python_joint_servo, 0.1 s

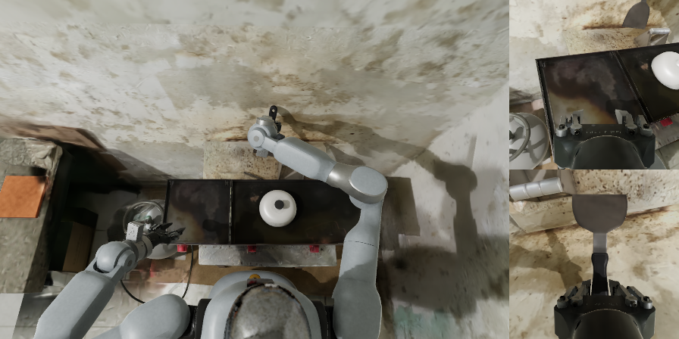R joints 23 78 -68 71 -44 11 -70, 726 -51 263, 65 -14 -74, 21 98 -1, 31. L joints 1 32 66 -136 -87 30 7, 292 306 207, 49 -37 -79, -33 -92 22, 58. Camera 74 30 1326, 38 -1 -93, 1 -100 2
right.servo_j([0.393, 1.353, -1.179, 1.233, -0.774, 0.195, -1.227])
right.gripper.move(0.031)
left.servo_j([0.016, 0.554, 1.146, -2.379, -1.525, 0.517, 0.121])
left.gripper.move(0.058)

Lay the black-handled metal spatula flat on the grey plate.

right.servo_j([0.425, 1.347, -1.160, 1.248, -0.751, 0.213, -1.253])
right.gripper.move(0.000)
left.servo_j([0.087, 0.638, 1.141, -2.321, -1.375, 0.370, 0.283])
